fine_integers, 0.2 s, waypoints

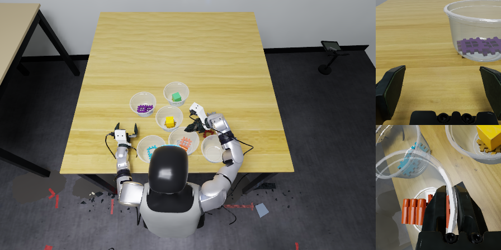R 327 -37 132, 3 77 -64, 84 -36 -40, 9. L 380 276 46, 100 5 -6, 4 -100 -6, 82. Camera -119 -49 1028, 46 1 -89, 4 -100 1
32706,-3730,13217,-20445,-11020,-5577,870,38031,27602,4558,-22350,180,-21017,8177

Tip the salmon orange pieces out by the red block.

33483,-4664,14447,-20441,-10970,-5564,384,38029,27612,4553,-22353,173,-21013,8180
